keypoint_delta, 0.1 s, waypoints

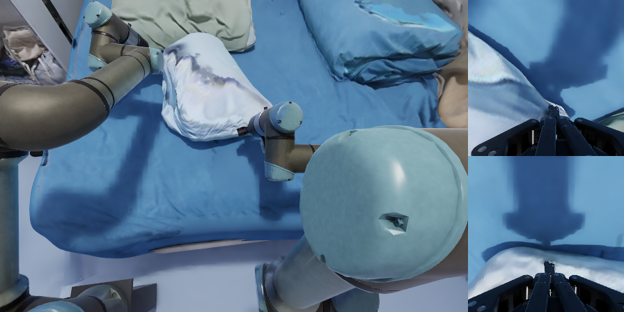R 101 698 457, -19 88 44, -93 -1 -38, 0. L -270 703 781, 35 86 37, -80 8 59, 0. Camera 759, 6 89 44, 100 -7 0

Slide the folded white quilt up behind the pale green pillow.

R501500505507498504498498502 L517503517501499503501500503
